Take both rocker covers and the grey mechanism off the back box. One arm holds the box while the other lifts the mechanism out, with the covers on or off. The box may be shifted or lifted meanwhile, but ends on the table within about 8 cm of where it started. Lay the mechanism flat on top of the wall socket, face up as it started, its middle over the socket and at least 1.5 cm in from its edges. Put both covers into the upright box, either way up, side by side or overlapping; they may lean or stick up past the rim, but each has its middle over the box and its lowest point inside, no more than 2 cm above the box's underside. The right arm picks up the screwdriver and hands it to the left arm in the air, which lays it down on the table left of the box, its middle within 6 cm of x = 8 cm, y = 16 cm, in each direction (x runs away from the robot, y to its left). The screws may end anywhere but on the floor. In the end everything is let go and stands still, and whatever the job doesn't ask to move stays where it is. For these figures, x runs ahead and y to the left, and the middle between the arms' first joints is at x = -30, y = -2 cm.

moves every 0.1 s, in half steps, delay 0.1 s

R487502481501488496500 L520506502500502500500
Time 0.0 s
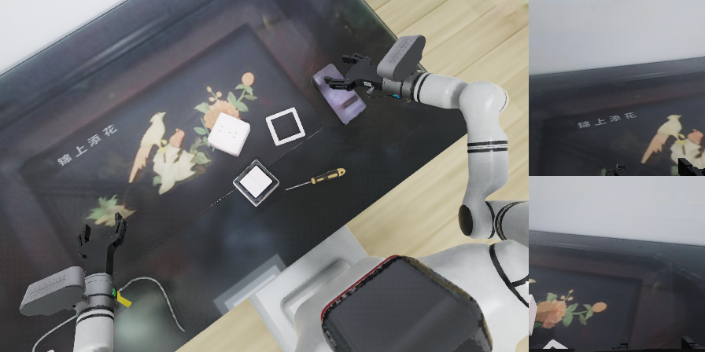C579 R541679358436559550562500579067e599641265 L410678263469556576593501537066e485641179

R472506460501474488500 L542512503500506500500
R454510433501458481500 L581524506503510500500
R444510421502448477500e537482541 L606530506504512498500e572500465
R439512413502442477500e535478552 L623536509505512496500e575492450
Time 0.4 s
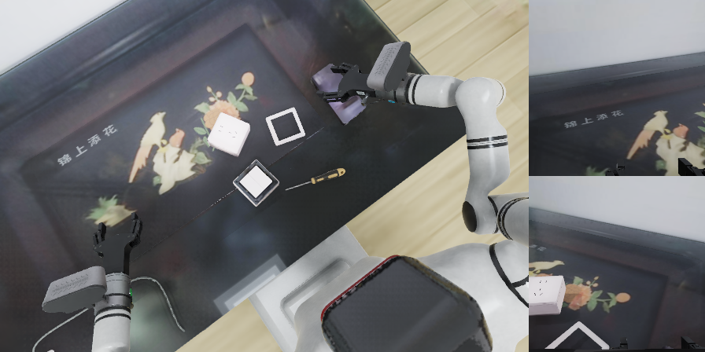C579 R534681348432564535543495590067e601640269 L421680264473555579595502531066e492642177

R444512416503442475500 L618536500503510500500
R443512415503444475500 L618536500501510498500
R439510413503442475500 L621534502503512500500
R441512414503442475500 L619536501503512500500
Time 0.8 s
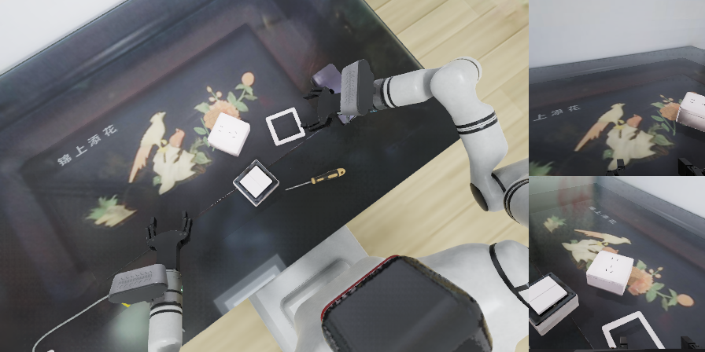C579 R523683332434574512507491599067e603637278 L444686267481554582597501523066e505639169

R438510414505442476500 L618536500502510497500e548472463
R438510414505442476500 L618538503502512497500e540474467
R437510413503442475500 L619540501501512498500
R437510416503442475500 L612536501501510498500
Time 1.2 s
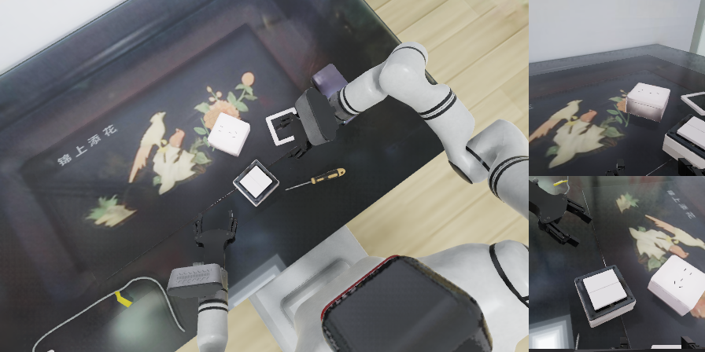C579 R509687311451586486460492591067e590631292 L473694269491551585599501510066e515634162

R435508415505442476500 L605530504502510497500e513482478
R450504432503456482500 L576522503502506497500e491490474
R463500449501468488500 L550520496500504500500
R483502476500484493500 L518510498
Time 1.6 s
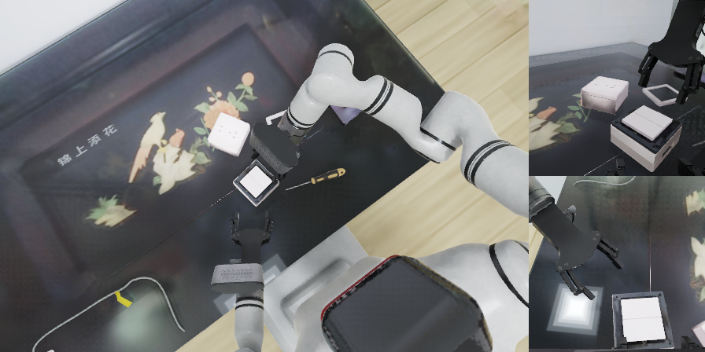C579 R499689296471592474431499572067e571624298 L492699270497550587600500503066e519631158

R493498490501494498500e490488507 L507504500e493500495
Re504494508 Le491502496
hold
hold
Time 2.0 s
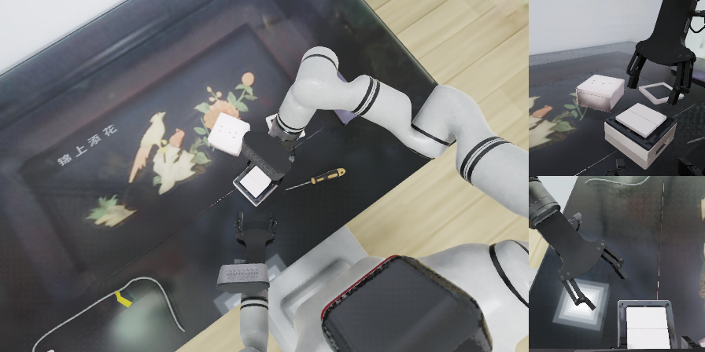C579 R497689294474593473427500568067e567621299 L494700270497550586600500503066e518631158

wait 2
R488510486 L501502506
R475520473 L501506513
R473532469 L501512523e467516506
R477538474 L499514529e457520506
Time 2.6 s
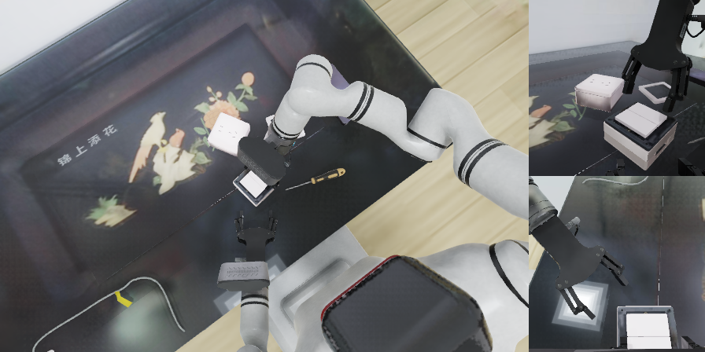C579 R494692291474593473428500569067e565622298 L494701271497550586600500503066e517631158

R489530485 L499514526
R494518491 L500512524
R498512499e505492511 L499508522
R501512498e505490513 L497506515e462510502
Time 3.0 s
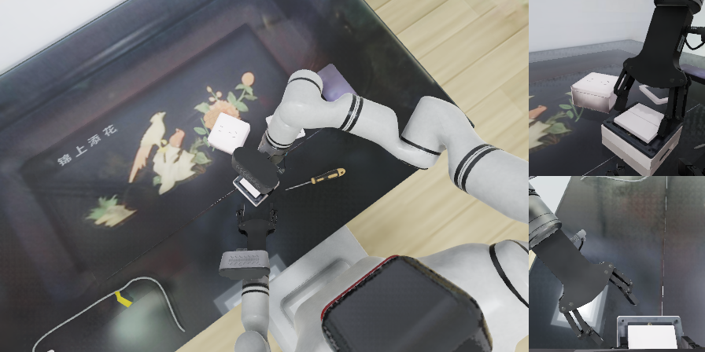C579 R492697288474593473427500569067e564623296 L495704276498550586600500503066e511634160

R499504504500500500460 L496504512e453508496
R500504503500500500460 L498508506
R503504502501500498460 L498504503
R503504502501500498460 Le490502500
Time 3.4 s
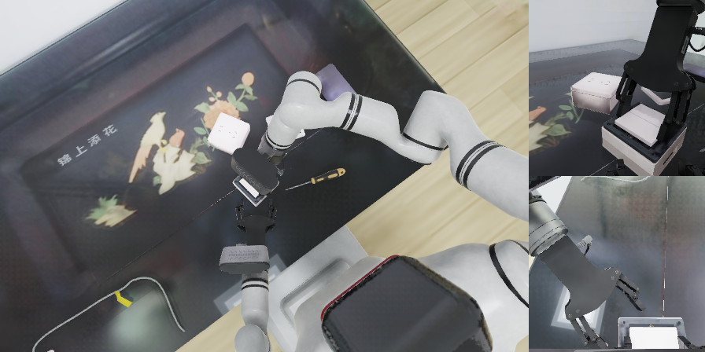C579 R492697288474592472427500569057e564622297 L494705278497550586600500503066e506636161

R503504502501500498460
R503504502
R503504502
R503504502
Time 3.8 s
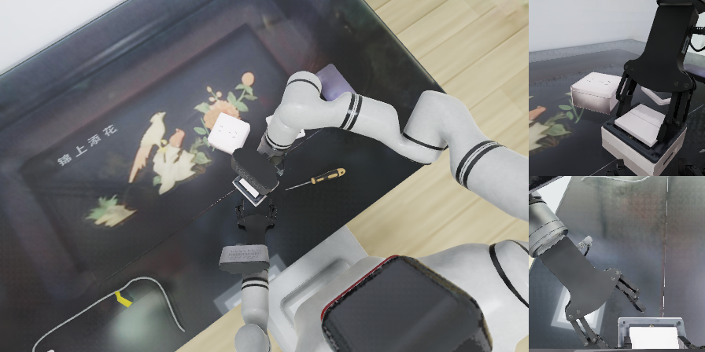C579 R492697288474592472427500569057e564622297 L494705278497550586600500503066e505636161

R503504502
R503504502
R503504502
R503504502
R503504502
R503504502
R503504502
R503504500
R505502496
R505500493 L500500500500500500481
R504500491 L500500500500500500481e478502497
R503500490 L500500500500500500478e475502497
R501498491e506494509 L498502499500500500488
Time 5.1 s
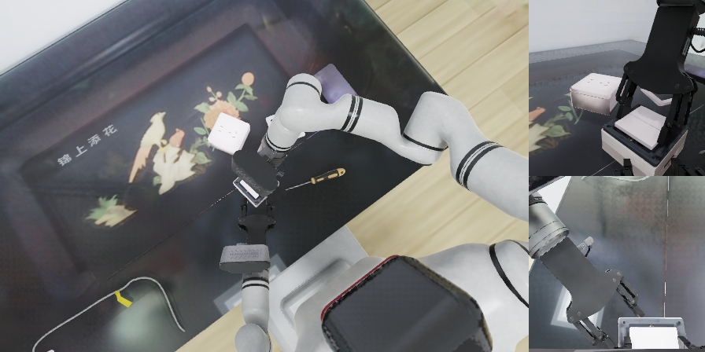C579 R492697287474593473427500569057e565622297 L494705278497550587600500503047e504636160

R501496491e506490512 L500502500500500500493
R503492490 L500500500500500497495e490500500
R501488488 L500500500500500497495e487500498
R500486490
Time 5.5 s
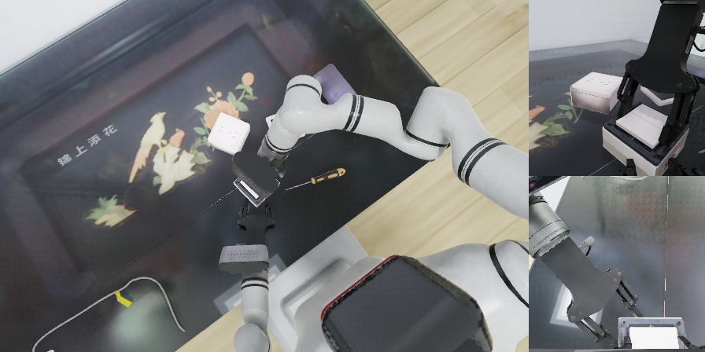C579 R492697287474593474428499569057e565621298 L494705278498550586600499503042e502636160

R500484490 L497502500500500503506
R498480489 L497502500
R497474490 L497502500500496497490e488500499
R496472495e501484516 Le480500498
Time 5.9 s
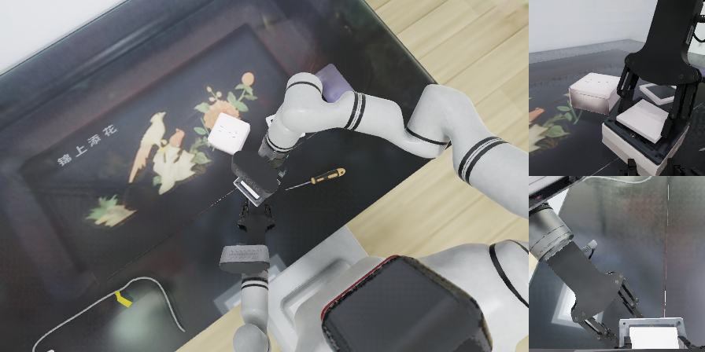C579 R493694287475593474428500569057e565620299 L494705278498550587600501502039e503636160

R499468502e502480518 L498500499501500498494
R498464506
R499470504 Le491500499
R498476503 Le484500498
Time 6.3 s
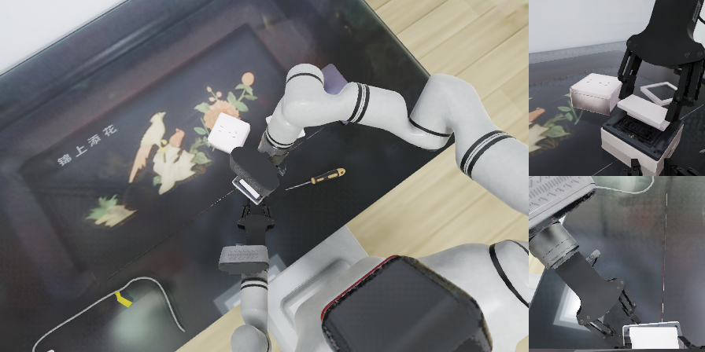C579 R492688287475593473427500569057e565617302 L494705278498549587600501502032e502636160

R499488502
R498494499
hold
hold
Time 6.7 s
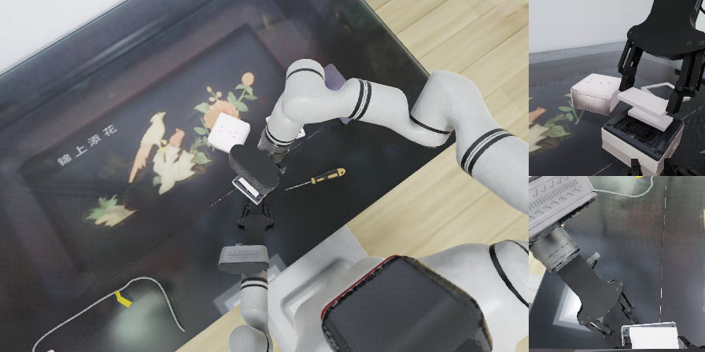C579 R492686287475593473427500569057e565616303 L494705278498549587600500503032e500636160

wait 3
R498512506499496502490 Le490500500
R496526512500490500490 Le490500500
R495538511500490500490
R492540504500490500490
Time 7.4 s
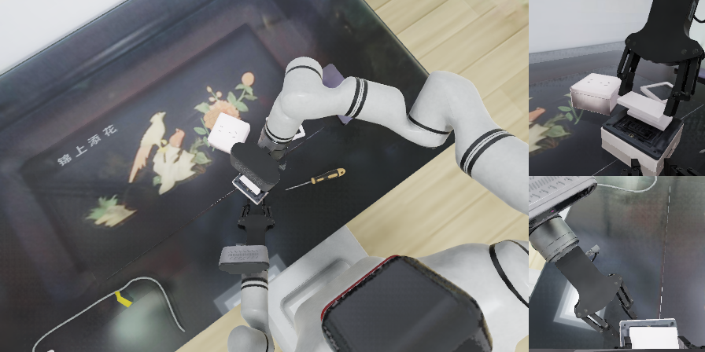C579 R492689289475593472425500566057e564616302 L494705278498550587600500502032e499636160

R497532500
R497518498
R498508499
R500504500
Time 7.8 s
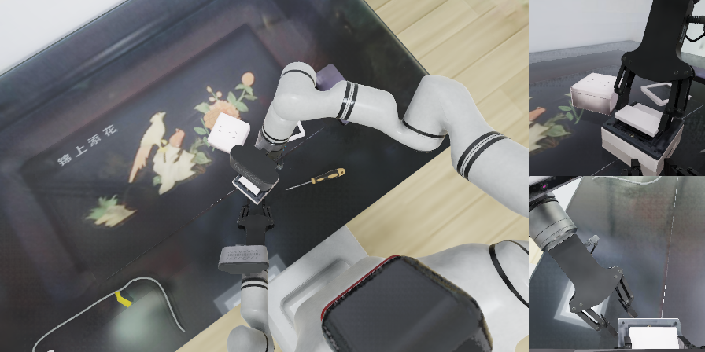C579 R492695289477593471422500563057e562617301 L494705278498550587600500503032e499636160

hold
hold
R500504497
R500506497
R501506498
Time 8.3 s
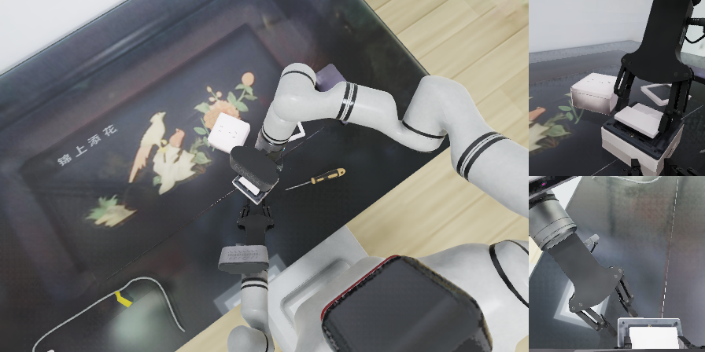C579 R492695289477593471422500563057e562617301 L494705278498550587600500503032e499636160

R500508500
R500510500
R500510500
R502514501
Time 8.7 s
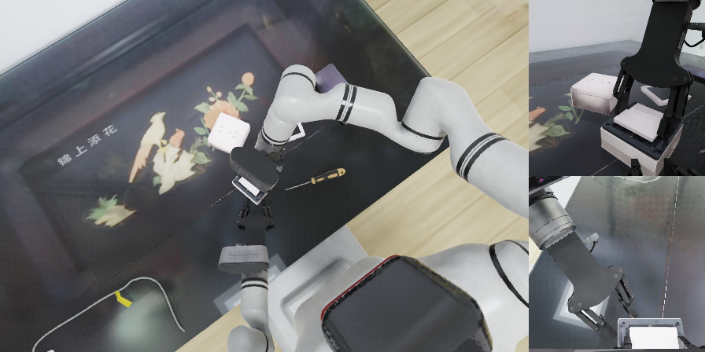C579 R491697289476593471422500563057e562617300 L494705278498550587600500503032e499636160

R503514502
R503516502
R505520503
R507520505
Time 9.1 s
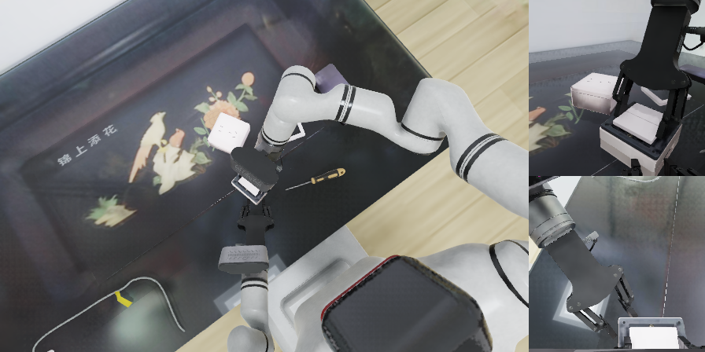C579 R491697289476592470422500562057e562618300 L494705278498550587600500503032e499636160

R507518505
R507518505
R507518505
R507518505
R507518505
R507518505
R507518505
R507518505
R507518505
R507518505
R507518505
R507518505
R503510502501502498514 L500500500500500500534
R500500500501502498510 L500500500500500500534
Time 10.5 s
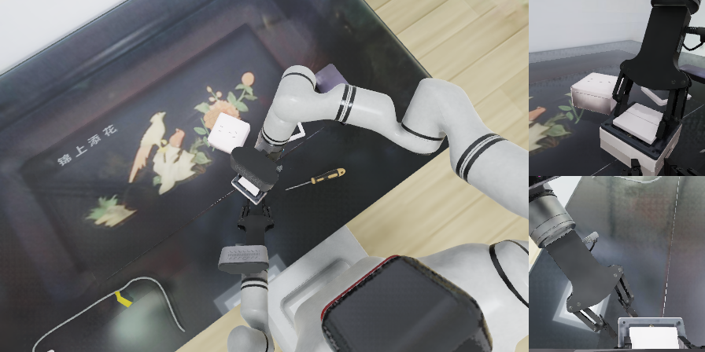C579 R491697289476592470422500562057e562618300 L494705278498550587600500503037e499636160

R502498504501502498509 L499500502499500502524
R509496504 L499500502499500502506
R507498507 L499498504500496500500
R507502507 L498500506498494499500
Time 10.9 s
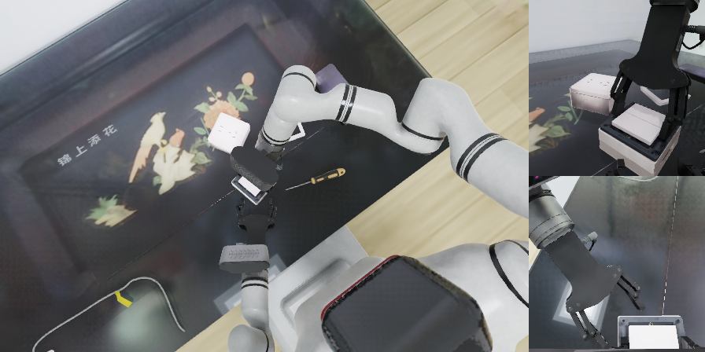C579 R491697289476593471422500563065e562618300 L494705279498550587600501502065e499636160

R504504505 L498500506500492500500
L497498508500492500500
R499502502500500500460 L498500506500492497500
R500502503500500500460 L498500506501492498500
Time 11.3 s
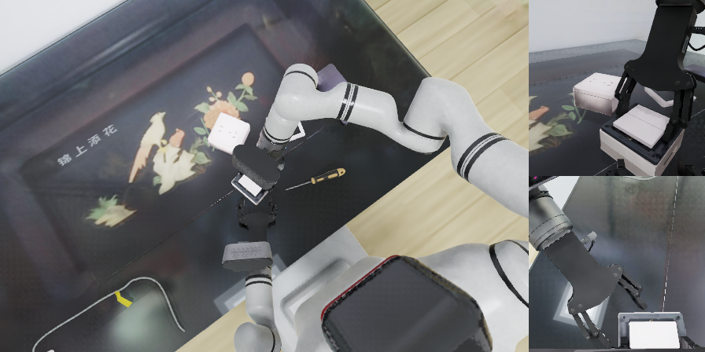C579 R492697290476592470422500563061e563618300 L494705280494550586600501507065e503637161

R503504502501500498460 L498500503500494500500e527500507
R503502502501500498460
R503502502501500498460
R503504502
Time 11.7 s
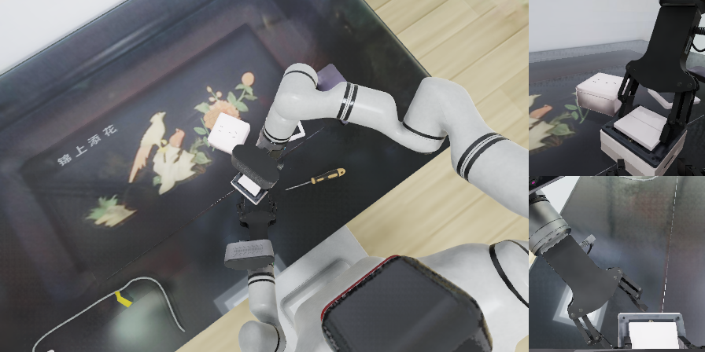C579 R492697290476592470422500563057e563618300 L494705281492550586600500510065e506637162

R503504502
R503502502
R503502502
R503502502
R503504502
R503502502
R503502502
R503502502
R503502502
R502502501
R503502500
R501500498 L500500500500500500482
R502500497 L500500500500500500482
R502500494 L500500500500500500479
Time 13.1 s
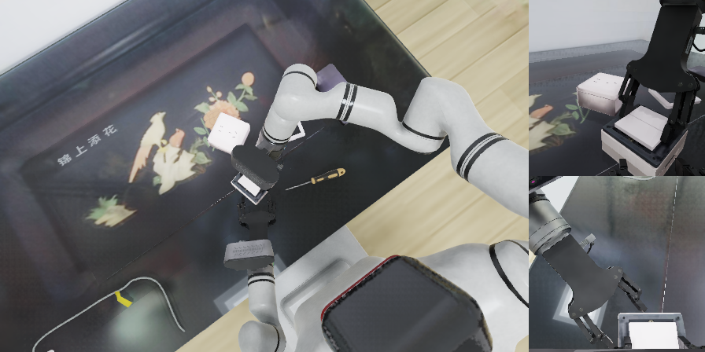C579 R492697290476593471422500563057e562618300 L494705280491550586600500510055e506637162

R501498491 L500500500500500500488
R501496491 L502500501501500498492
R501494488 L502500501501500498494
R501488488 L502500501500500500494
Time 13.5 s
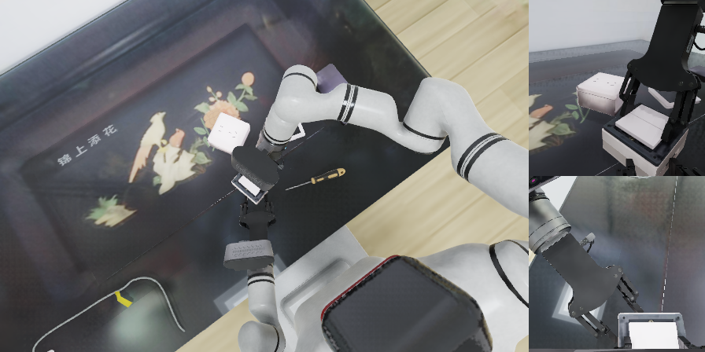C579 R492697290476593472423499563057e563618300 L494705280492550586600500510044e506637162

R499484487 L500500500500500500495
R498482489 L497500500500500500505
R496480488
R496474488 L496502499500498500490
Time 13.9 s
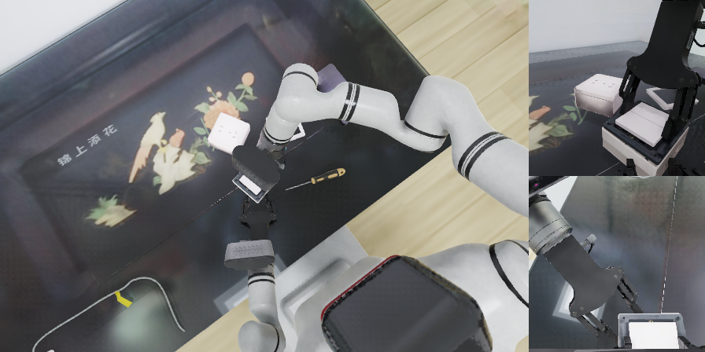C579 R493695290477593473423499563057e563617301 L495705281492550586600500509042e506637162

R495470489e502484514 L497502498
R493466503e503480517 L498502499500498500493
R494462505
R496468502
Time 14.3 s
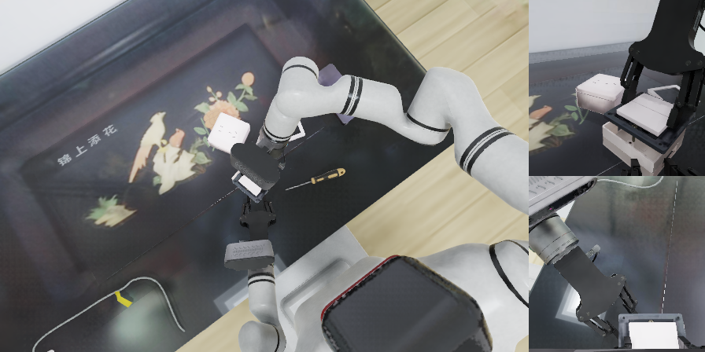C579 R493690289477593471422501563057e563615303 L494705281492550586600500510032e507637162

R494474501
R496484499
R494490498
R497496498
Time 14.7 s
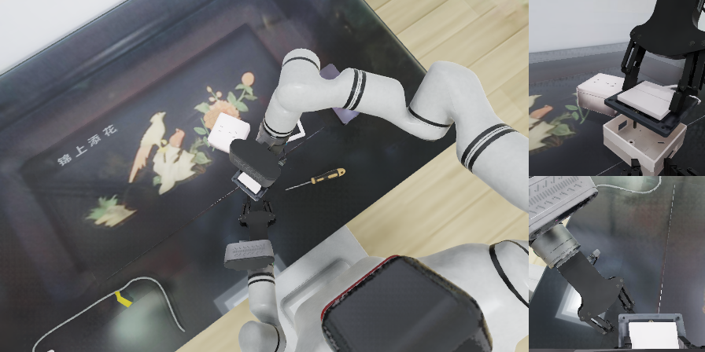C579 R493687290477593471422500563057e563613304 L494705281491550586599500510032e507637162

R497496498
R497496498
R495496497
R495496497
R495496497
R495496497
R497496498
R497496498
R498498499
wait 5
R488498516500514500490 L502494497500502500500
R480498532500526500490 L502486494
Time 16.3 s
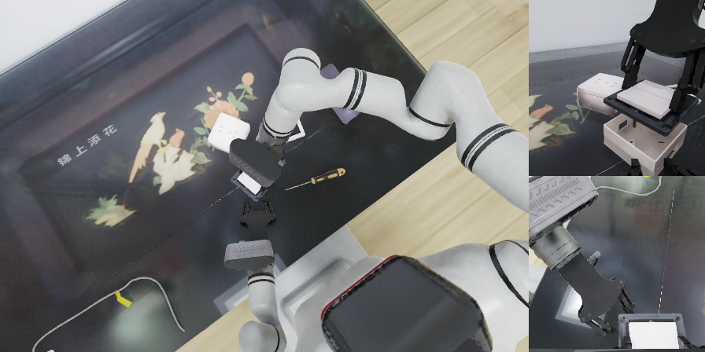C579 R492686290476593471424501564057e563613304 L494705280491550586599500510032e506636162

R474500548502542501490 L503472490500508500534
R470500552502554501490 L502460484500512500534e407490468
R471502551502558501490 L491454489498514503524
R474502548500558500490 L482454494498514503506
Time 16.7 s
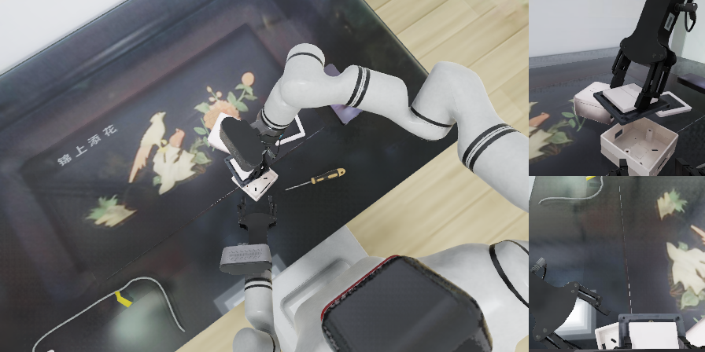C579 R487686298469593479444500583057e564614304 L495699279495549587600499506059e496635158

R475502541500556500490 L463464521499516502500
R475500541502556501490 L450480543499518502500
R473500542502556501490 L434480569500522503500
R472500544502556501490 L428480581500526503500
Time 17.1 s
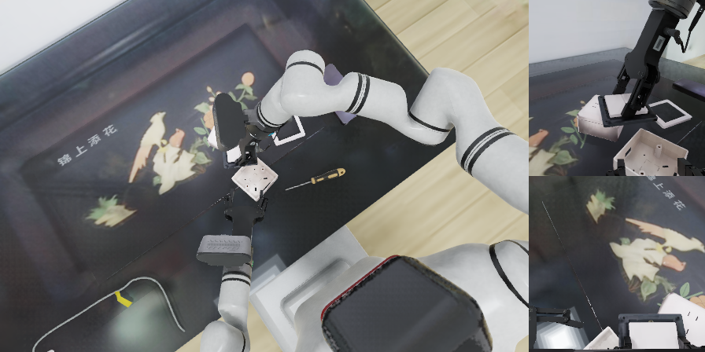C579 R482686307463593494485501599057e564615303 L489692283504550586600499496065e470632162

R467502550502556501490 L423478588502526504500
R463504555500554500490 L426476587502526504500
R469514544501530498490 L451482583502522501500
R475524529503508500490 L472486581502520501500
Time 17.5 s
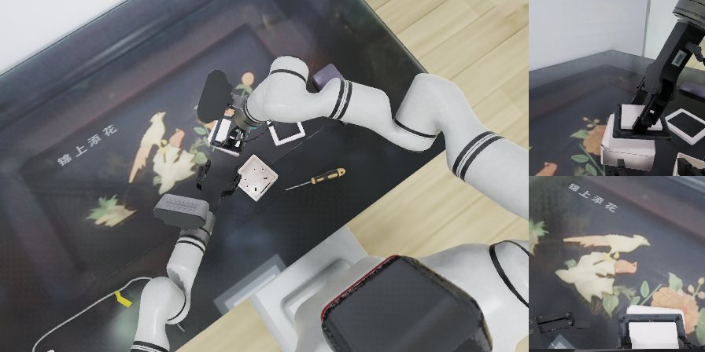C579 R476687320464593510529501596057e557614300 L472690300519551584598500478065e448621184

R487526511 L503494561502516501500
R494520501 L514498546502512501500
R498510496 L517500524501506498500
R501504498 L507498510
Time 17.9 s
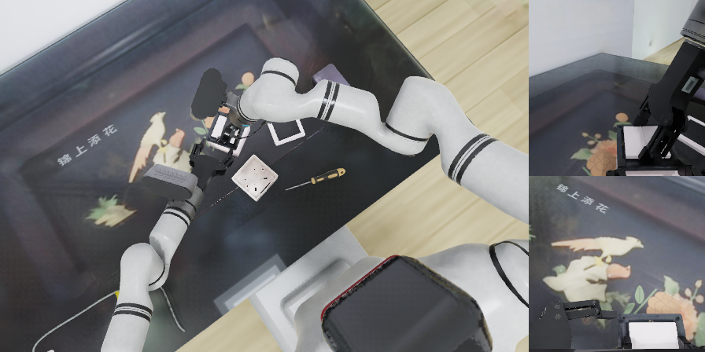C579 R473691322464593512532500595057e554613298 L470689311526550582595501469065e446618197

L506496502
hold
hold
hold
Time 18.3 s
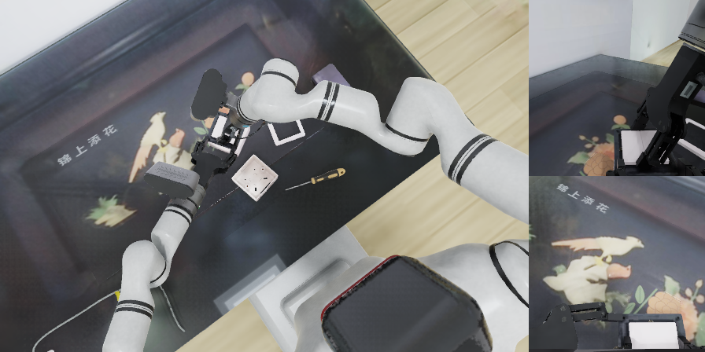C579 R473691322464593512532500595057e554614298 L472689312527550582595500469065e447619198

hold
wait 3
R500500500500500500514 L501502506
R500498500500500500510 L504502512
R494494501500500500509 L509500521
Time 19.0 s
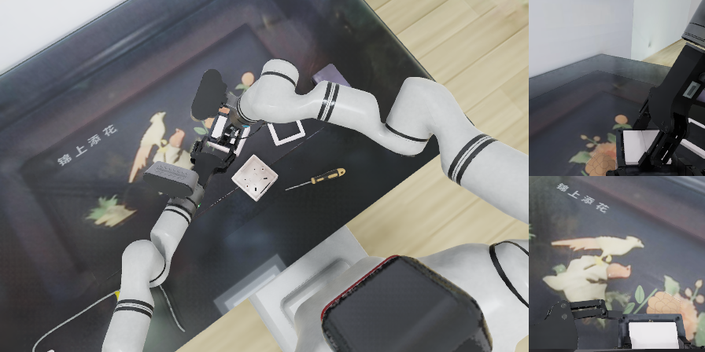C579 R473691322464593512531500595057e554614298 L471689312527550582595500469065e447619198

R489492505 L513500526
R483496507 L511502525
R477502508 L511504523
R483504503 L510506514
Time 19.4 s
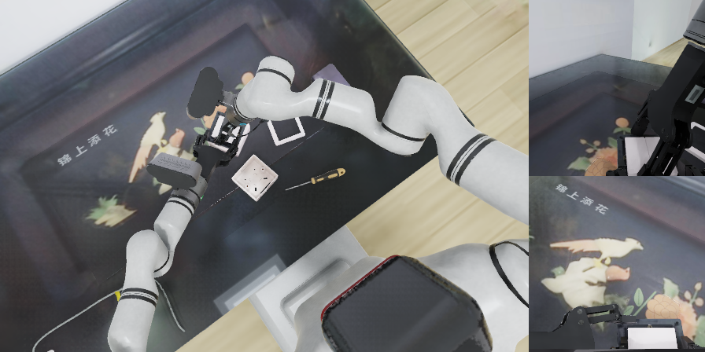C579 R472691323465593512531500595065e552612298 L472690317526550582595501469065e448619203

R491502499 L507506507
R498504499499500502460 L503506502
R500502500500500500460 L502506501
R504504501498502499460e501492508 L502510501
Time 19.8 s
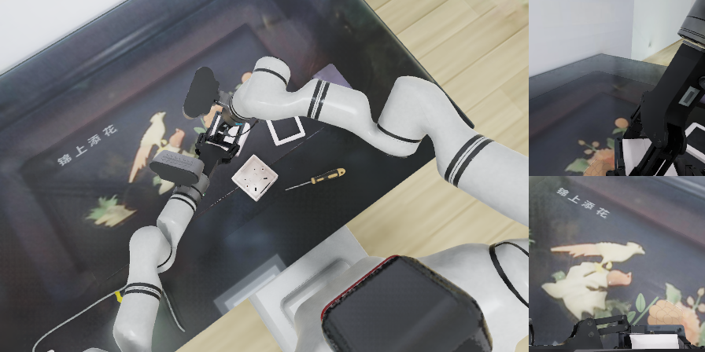C579 R469691323464592512531500595057e550611297 L473691318527550582595500469065e450620204

R504502501498502499460e501490508 L503514500
R504500501498500499460 L502512497
R503496500 L502512494
R503492500 L499512494
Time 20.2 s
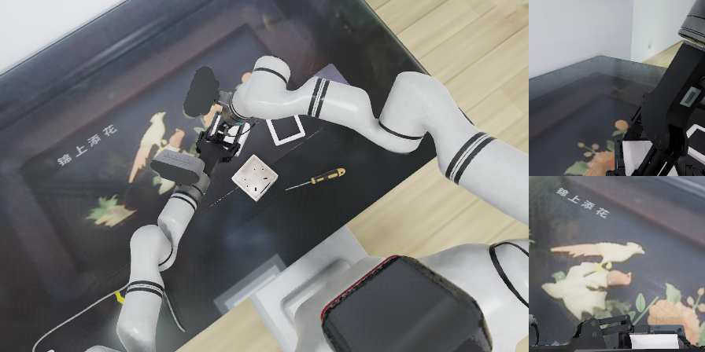C579 R470691324464592512531500595057e550610298 L473691319527549583595500469065e451621205

R500486500 L497512493
R497480500 L495512494
R494474501 L492512494
R493470503 L492512494
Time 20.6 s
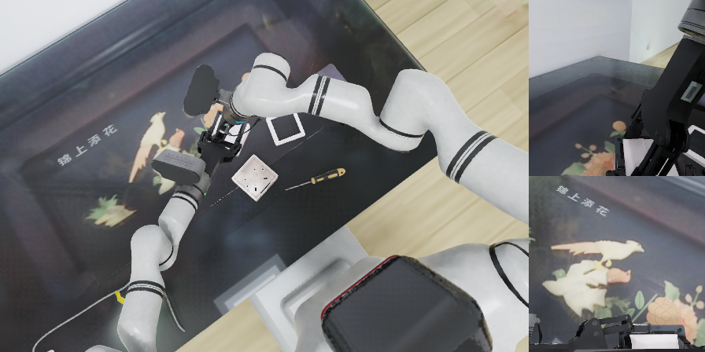C579 R470689323465593511531500595057e550609299 L474691319528549583595500468065e451621205

R496472502 L492512494
R498470503 L491496491
R499470502 L491480489
R498474503 L483476468
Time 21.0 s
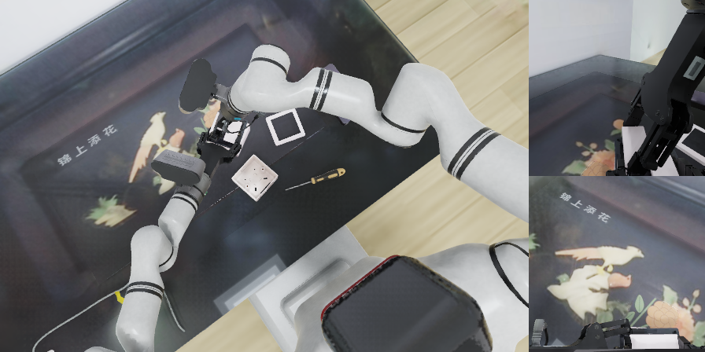C579 R470684323465593511531500595057e550607300 L474691318527550582595500469065e450620203

R498478503 L479478451
R499486502 L457490433
R499492502 L442492427
L446494445
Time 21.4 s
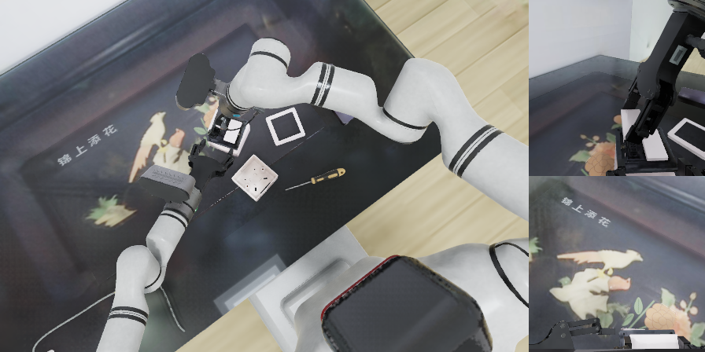C579 R470681323464593511531500595057e550606301 L469687308527550582595500468065e445617195

L465494460
L487494484
L496496495
L503494502
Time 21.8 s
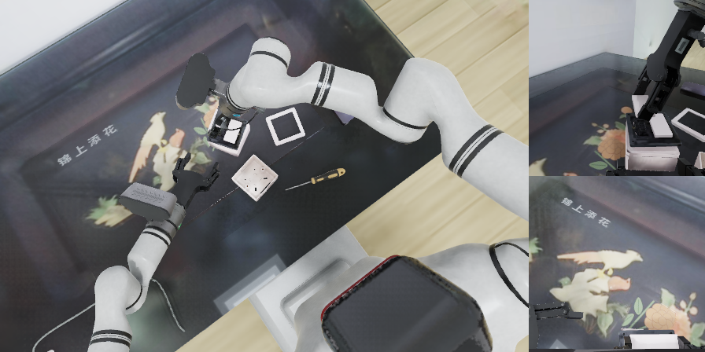C579 R470681323464593511531500595057e550606301 L462687301526551582595500469065e443615188

L503494502
L502496501
L502496501
L502496501
L502496501
L502496501
L502496501
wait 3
R514504480500496500490
R529506459500490500490
R558518428501474498490
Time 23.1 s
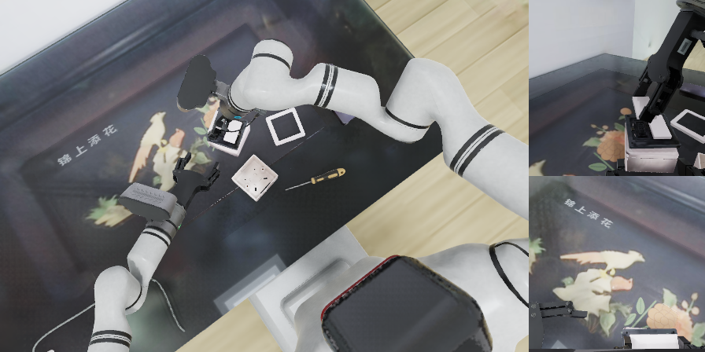C579 R471680321463592511529501596057e553608301 L462686301527550582595500469065e443615188

R576522410501462498490
R587528398500456497490
R587528398498456499490
R564544423498470499490
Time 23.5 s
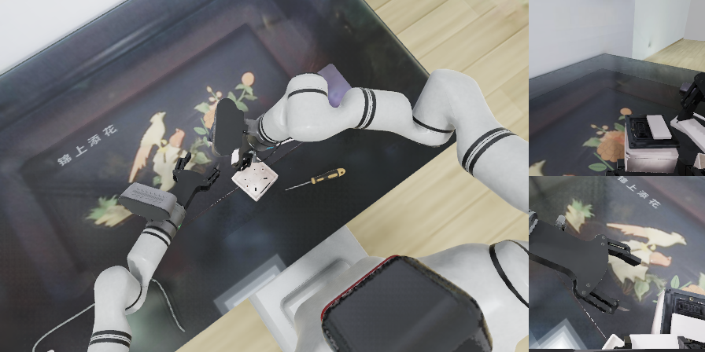C579 R485684302462593501502499600057e567617303 L462686301527550582595500469065e443615188

R542560454498486499490
R517566480
R505568489
R500554497
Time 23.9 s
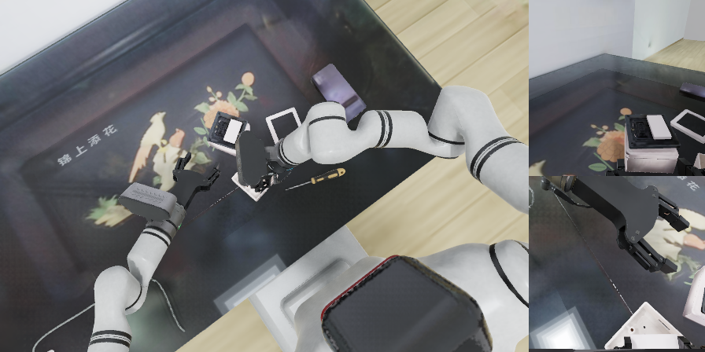C579 R492696294463593497491500600057e575624300 L462686301527550582595500469065e443615188

R499540494
R498520496500498500514
R501508496500498500510
R498500496500500503509
